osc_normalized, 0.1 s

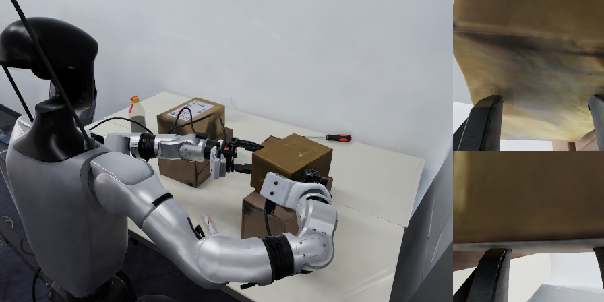R 277 -348 197, 86 41 -30, 36 -8 93, 40. L 306 -232 196, 29 -96 -6, -14 2 -99, 43. Camera -273 -499 595, 73 46 -51, 53 -85 1

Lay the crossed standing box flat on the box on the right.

[0.000, 0.000, -0.018, 0.001, 0.004, 0.001, 0.02, -0.001, 0.001, -0.017, 0.000, 0.000, 0.000, -0.04]
